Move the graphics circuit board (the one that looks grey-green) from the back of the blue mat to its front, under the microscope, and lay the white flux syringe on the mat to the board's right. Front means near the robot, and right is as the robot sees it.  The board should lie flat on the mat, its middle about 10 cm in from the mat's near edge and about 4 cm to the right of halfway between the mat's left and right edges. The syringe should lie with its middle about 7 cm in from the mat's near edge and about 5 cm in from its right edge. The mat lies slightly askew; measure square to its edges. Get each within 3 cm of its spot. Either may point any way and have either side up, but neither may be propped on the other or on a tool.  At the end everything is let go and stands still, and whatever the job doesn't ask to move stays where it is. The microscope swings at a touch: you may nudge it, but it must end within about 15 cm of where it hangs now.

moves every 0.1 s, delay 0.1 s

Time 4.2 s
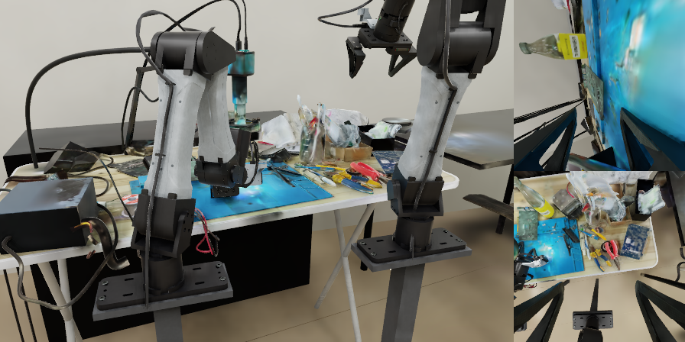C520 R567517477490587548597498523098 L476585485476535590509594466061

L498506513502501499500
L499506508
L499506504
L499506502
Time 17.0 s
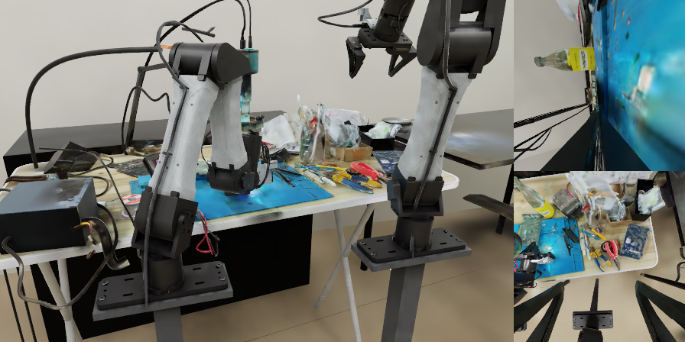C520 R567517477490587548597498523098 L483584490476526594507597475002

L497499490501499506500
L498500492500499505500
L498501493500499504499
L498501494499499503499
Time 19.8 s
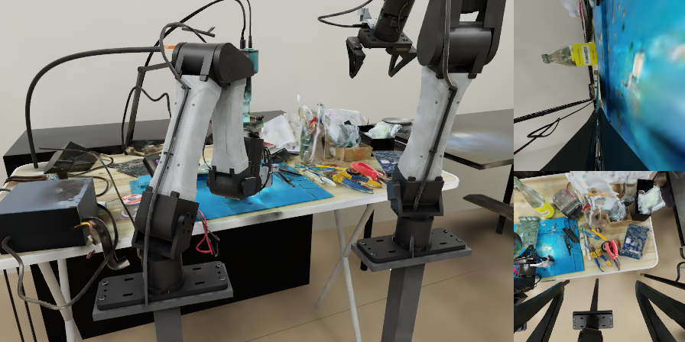C520 R567517477490587548597498523098 L483583484472523593502597477002

L529491456504493496499
L531494453503493495499
L531497459503495494499
L531499467502498493499
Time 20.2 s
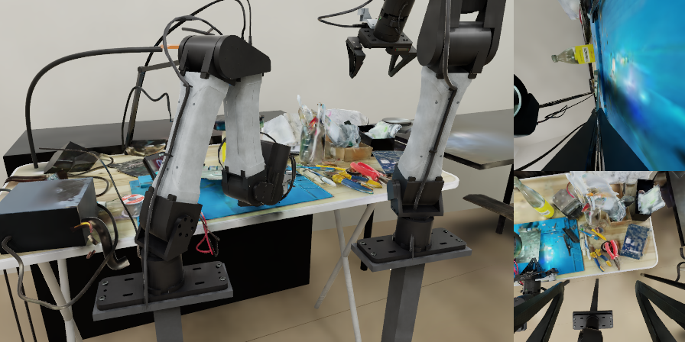C520 R567517477490587548597498523098 L493582469467522592500597476002

L527502477502500492499
L524498485504499489499
L524500493503501488499
L525501497502503488499
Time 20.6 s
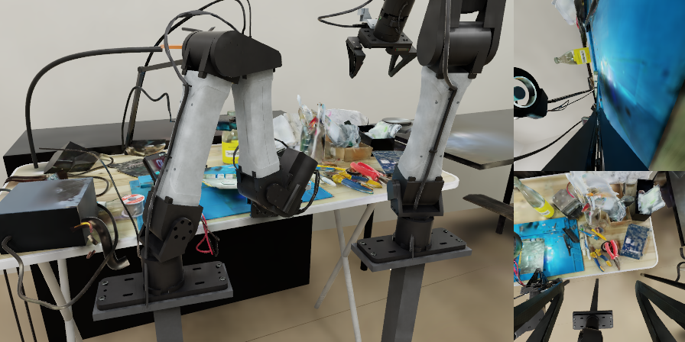C520 R567517477490587548597498523098 L499584459465523591498597475002

L523504500500504488499
L522507502499505489499
L518510502493506490514
L516513501488507492512
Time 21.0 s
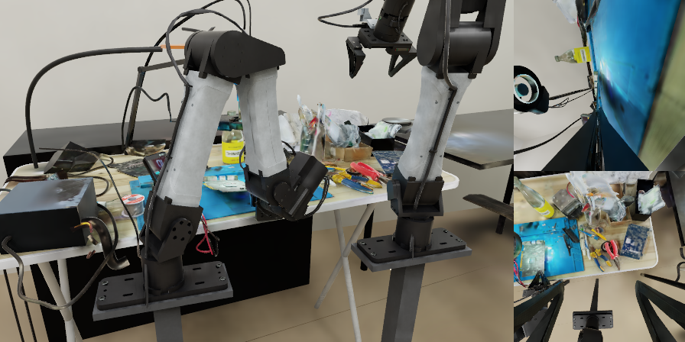C520 R567517477490587548597498523098 L500585457464524590499597474003

L513515498480506488520
L513507499477501482512
L518503502476498476512
L517507501474497475506
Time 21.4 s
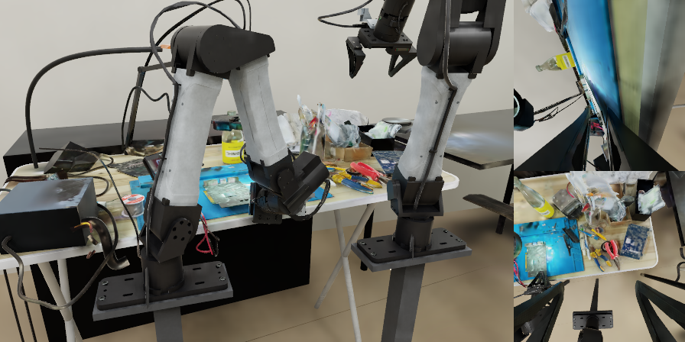C520 R567517477490587548597498523098 L500590455467543584498589454025

L518509500476497476500
L521510499478497476500
L522507497483497478500
L523504495487497480500
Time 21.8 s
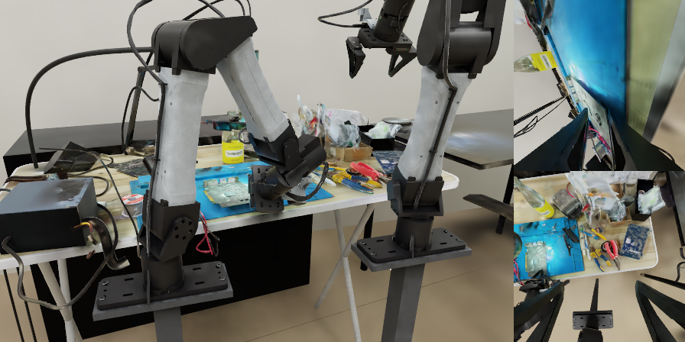C520 R567517477490587548597498523098 L500590456468563571511577437029

L529500491494500482500
L533496489499502483500
L532495493501502485500
L528496499501501485500
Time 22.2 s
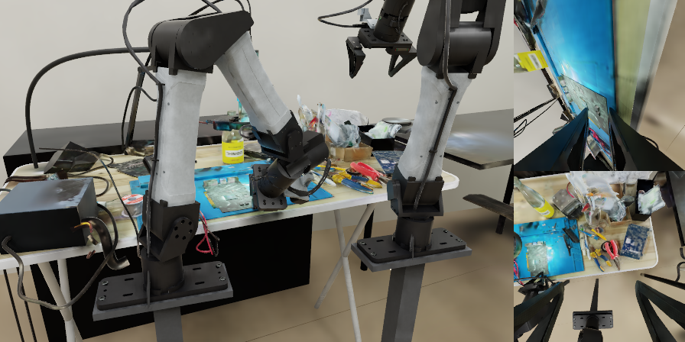C520 R567517477490587548597498523098 L502590453470569565515571431029

L522496505502499486500
L521494509504498486500
L521494509504499486500
L521494509504499486500
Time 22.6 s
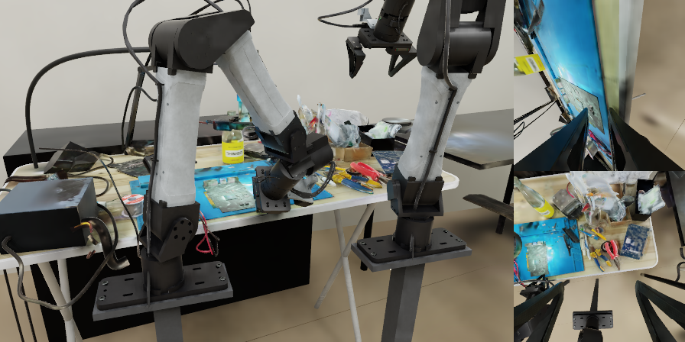C520 R567517477490587548597498523098 L503591451471571564515570430029

L520493510504499487500
L519493510504500488500
L515494509504500491500
L508494506504500496500
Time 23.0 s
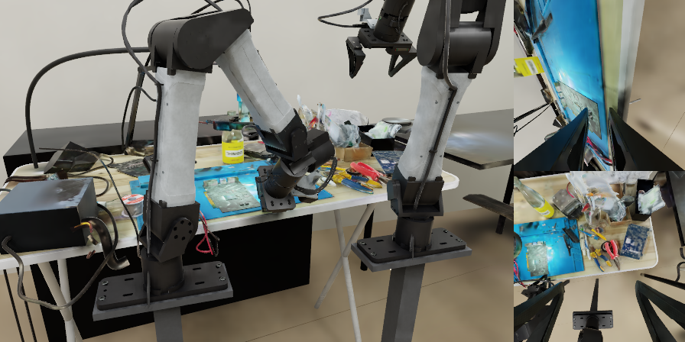C520 R567517477490587548597498523098 L507591451478573564522568430029

L503494504503500499500
L500495503
L498496502
L498498501
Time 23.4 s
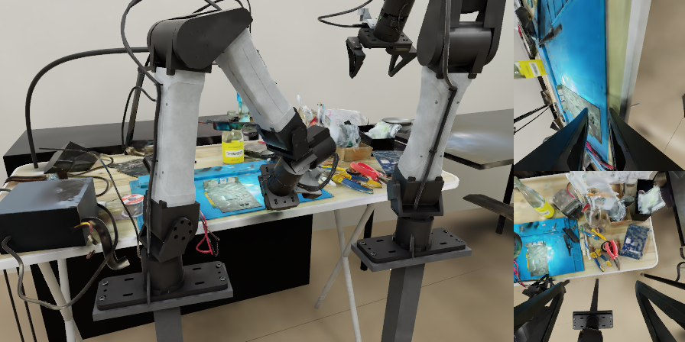C520 R567517477490587548597498523098 L508590452481573566524569431029

L498499501
L497499501
L497499501
L498500500
hold
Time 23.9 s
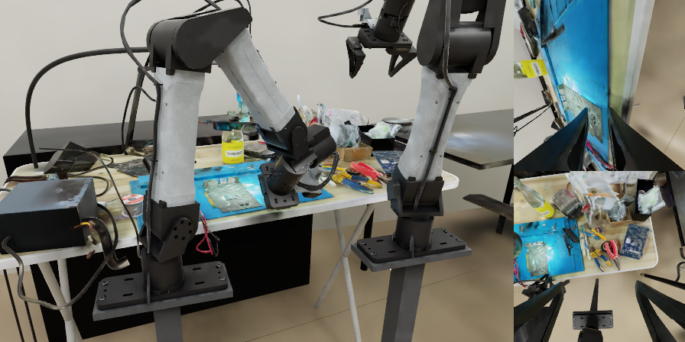C520 R567517477490587548597498523098 L508589453480572566525569432029

hold
hold
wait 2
L493496500500496501491
L487492502500491501491
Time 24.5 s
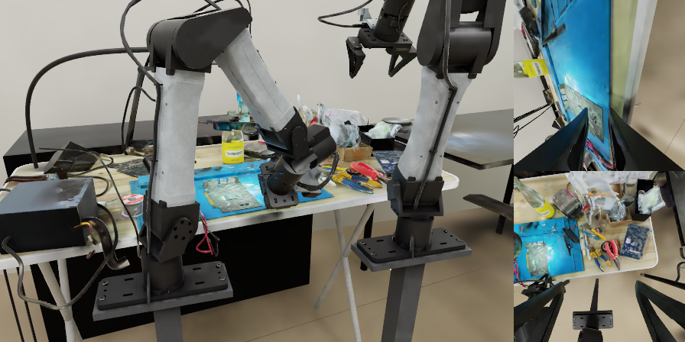C520 R567517477490587548597498523098 L508589453479572567524570432028

L473488504501487501485
L459486507502485500490
L444490507502486501491
L437493507502488501500
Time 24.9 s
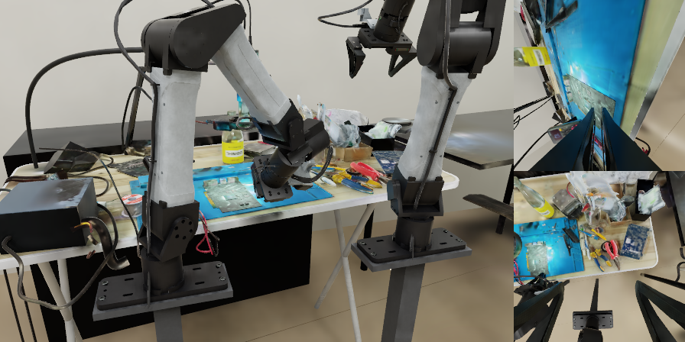C520 R567517477490587548597498523098 L501585456472571565531571436010

L436502506500492502500
L440507508500495501500
L453511510
L464514511
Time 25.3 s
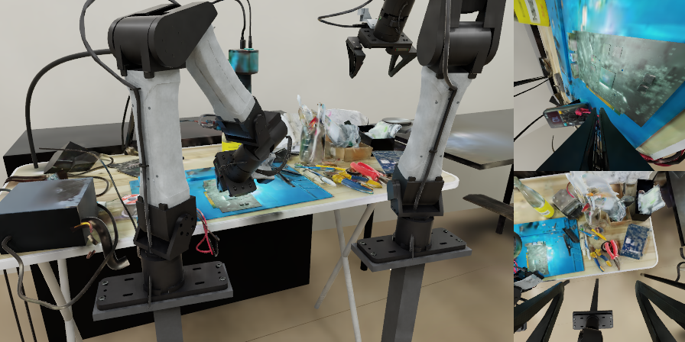C520 R567517477490587548597498523098 L478584458461569561537572442006

L478516511501505497500
L486516511501505497500
L494516510502505496500
L498517509501505496500
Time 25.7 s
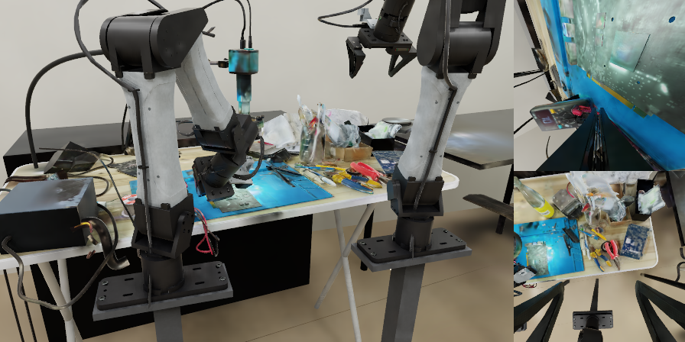C520 R567517477490587548597498523098 L467588461460569560537573442006

L500519505500504497500
L502518503500503497500
L504514502500503497500
L503511500500502497500
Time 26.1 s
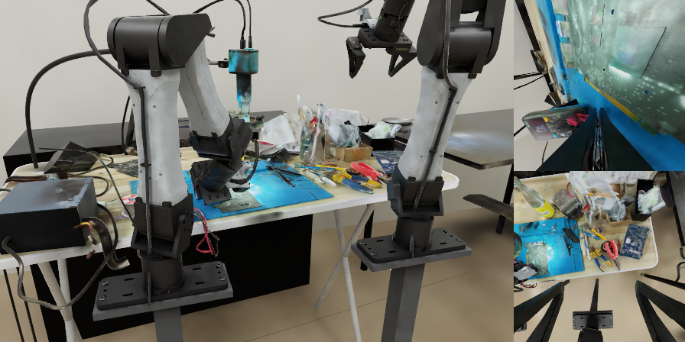C520 R567517477490587548597498523098 L466591463461568562536573442006

L503508499500502497500
L502509498499502497500
L502509497498502497500
L501510496498501497500
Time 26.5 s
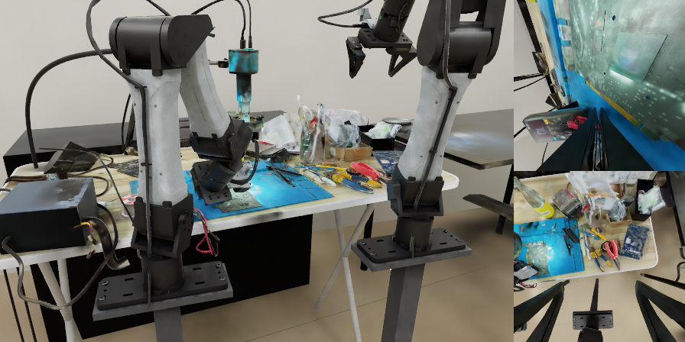C520 R567517477490587548597498523098 L466591463462568563536574443006

L501509497498501497500
L501506498
L501504498
L501504497
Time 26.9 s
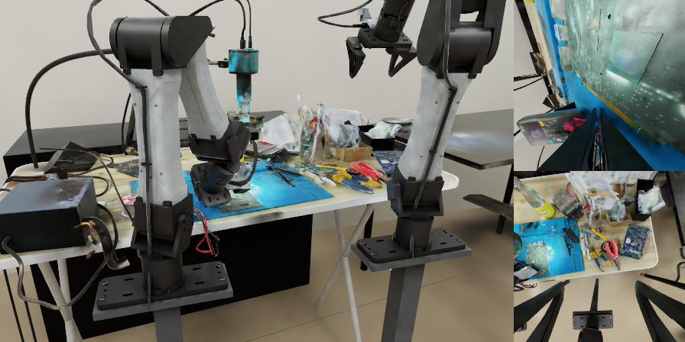C520 R567517477490587548597498523098 L466592463463568563537573442006

L501504497
L500504497
L501504497
L501504497
L500504497
L500503497
L505504501
L510503505
L516503509
L519503510
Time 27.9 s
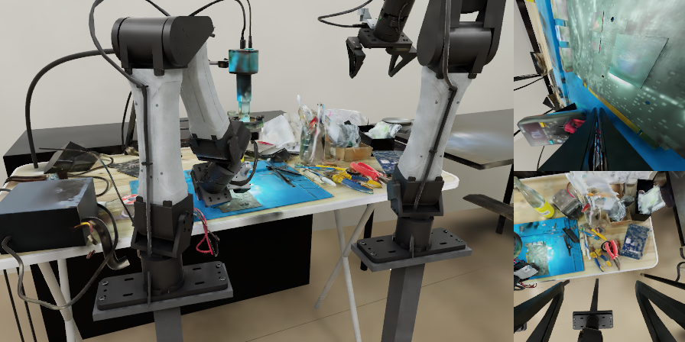C520 R567517477490587548597498523098 L467592464463568563537573443005

L523503509
L525503508
L526503507
L526503506
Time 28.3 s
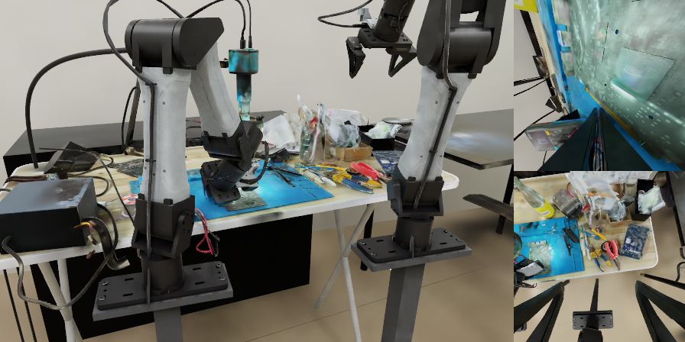C520 R567517477490587548597498523098 L472592468461567563537574443005

L524504505498502498500
L523504505498502498500
L518503503498502497500
L514504501498502497500
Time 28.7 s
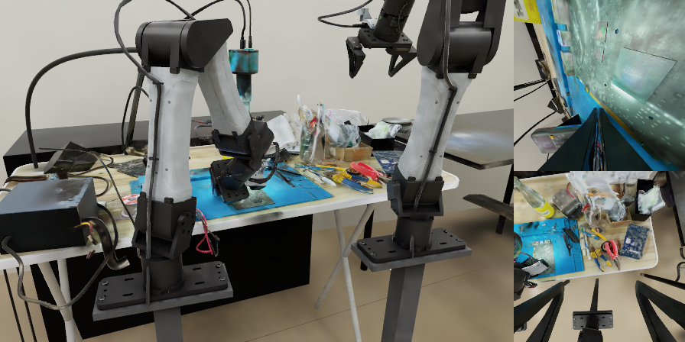C520 R567517477490587548597498523098 L476592470460567562536574444005

L512504499498502497500
L511504499498502497500
L511504499498503497500
L511504499498503497500
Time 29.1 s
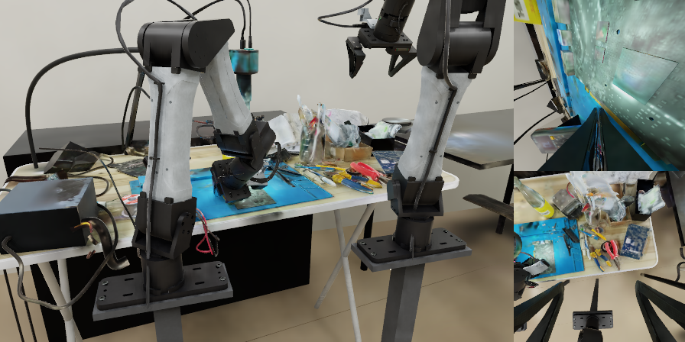C520 R567517477490587548597498523098 L477592470460567562537574444005

L511504499498503497500
L511504499498503497500
R493512503497497499488 L512499491498503497500
R487524506494494497488 L513495482498504497500
R476546512489489495470 L514487465499505496500
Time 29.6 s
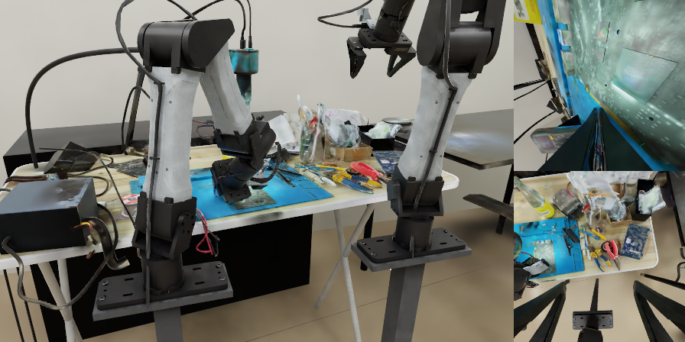C520 R566518477490588547597498524090 L477592470460567562537574444005

R469561518486487493476 L512478452500506496500
R465571524486485491465 L510464444504506494517
R465573527487484491477 L508451445508505491518
R466573531489485492469 L504438455512505485529
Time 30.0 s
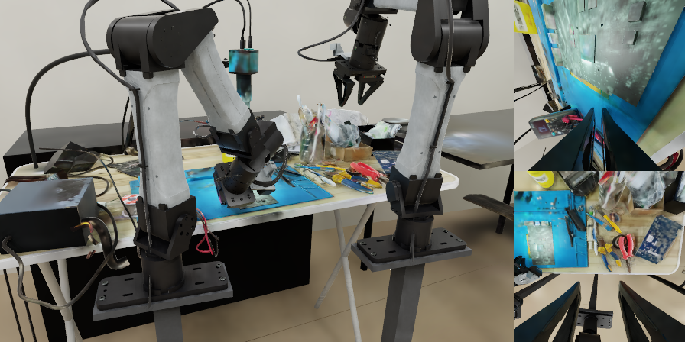C520 R555538482490595529592498539047 L482588453471572564535570437017

R467573533490486492481 L497432462513504481520
R470571534492487493478 L488435477511501481521
R473569533493488494487 L484442488509500482512
R480559530496491496491 L484453499506498486511
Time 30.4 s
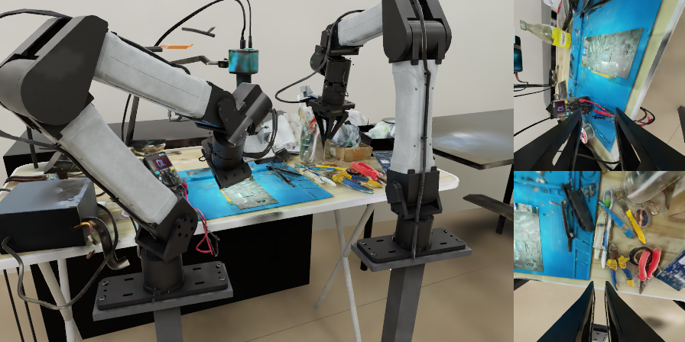C520 R543562492494599513585498553013 L482567441491567574548568444049

R484548528498493497500 L487455507506499488506
R488533525501495498500 L493459510506501490506
R490523524502496499500 L494461512507501491500
R492517519502497499500 L499468510508502494500
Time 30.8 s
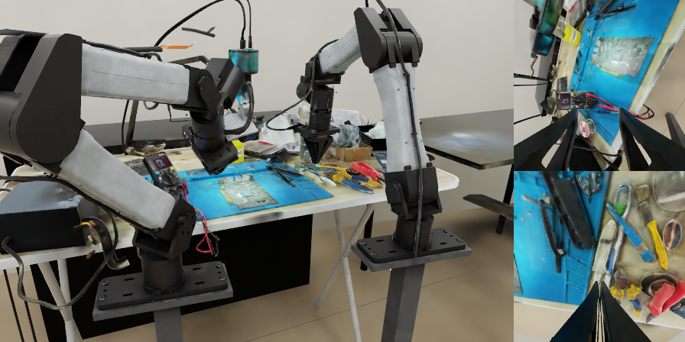C520 R539579500496600508582499558005 L476559442497568573558561446058

R494515514 L501472508508502496500
R497510508 L502475506509501498500
R498506504 L500474507509500499500
R499503502 L499474507510499500500
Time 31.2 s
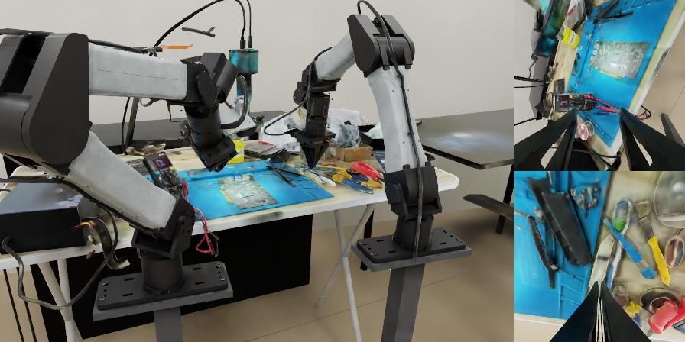C520 R537583504495599510581498558005 L477558442501569572560558444059

R499502501 L498474507509499500500
R499502500 L498477507509499500500
R499502500 L497483506507498500500
R500502499 L498492504504498501500
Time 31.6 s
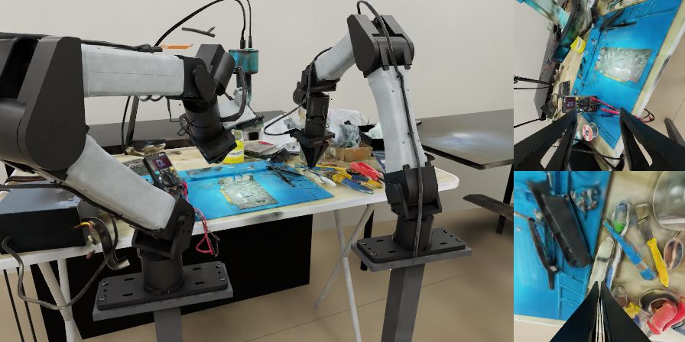C520 R537583504495599511581497559005 L477553443502565576560560447059

R500502498 L499496503
R501501498 L499497503
L500499502
hold
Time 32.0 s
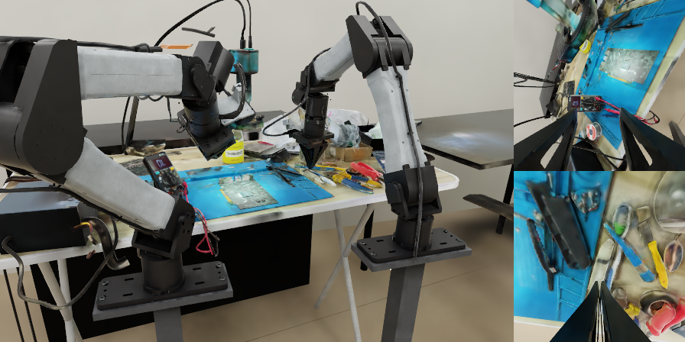C520 R536584505496599511580497560005 L476551444500562578561562450059

hold
hold
hold
hold
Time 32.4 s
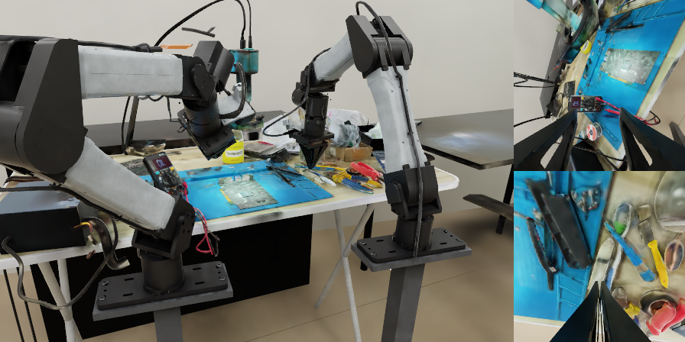C520 R537584504496599510580497560005 L476551444500562578561562451059

hold
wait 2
R498506504
R496512507
R496515507
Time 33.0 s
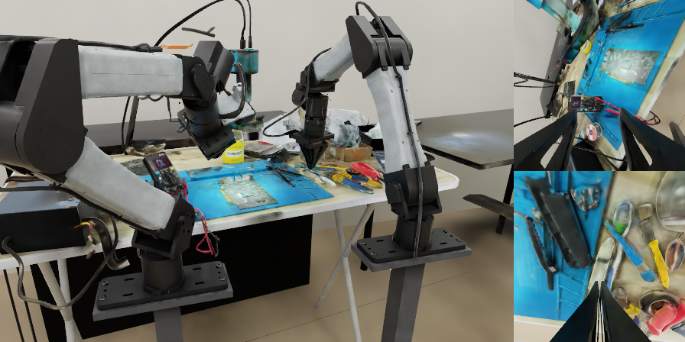C520 R536584504496600509580497560005 L476551444500562578561562451059

R496514506
R497509505
R499508503
R501507498501501501500
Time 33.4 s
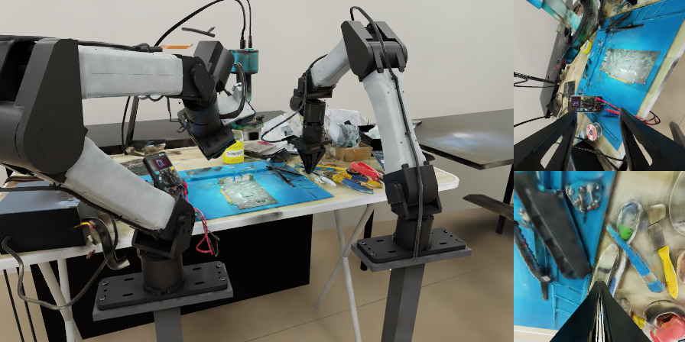C520 R536588506497600509580497560005 L476551444500562578561562451059

R503508493500502501500
R506507484500505500500
R509507475499508500500
R512507467498511500500
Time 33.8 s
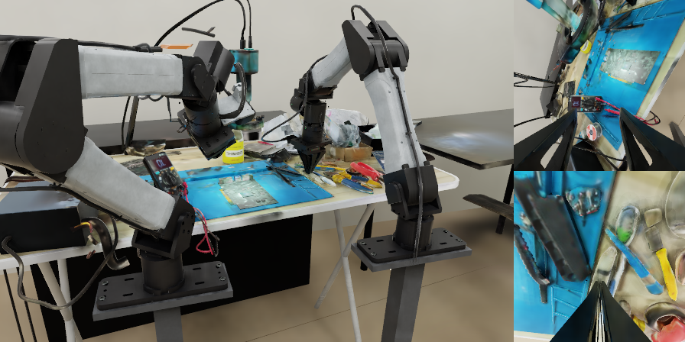C520 R536588505495599512581497559005 L476551444500562578561562451059

R514507460496512499500
R515507458496513499500
R515506457496513499500
R515506457496513499500
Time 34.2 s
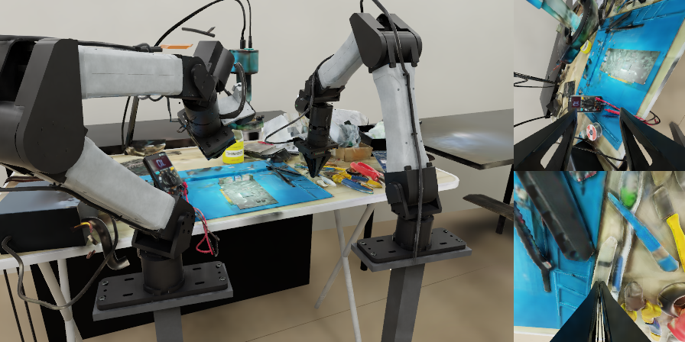C520 R539588497496599513586497551005 L476551444500562578561562451059

R515506458496514499500
R514506460496514499500
R514505461497513499500
R513505464497512498500
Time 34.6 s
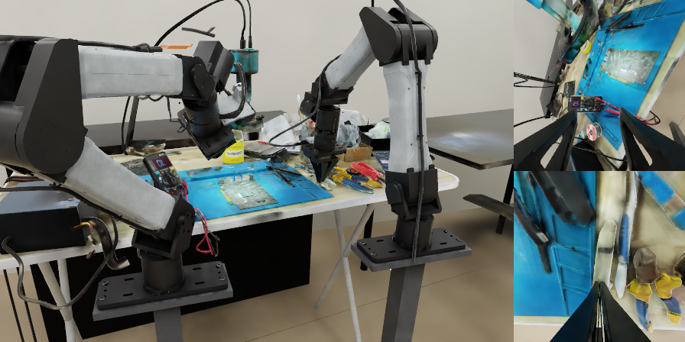C520 R542588487497599513591498541005 L476551444500562578561562451059

R512505468497511498500
R510502477497508499500
R508499483497506499500
R507495485497504499505
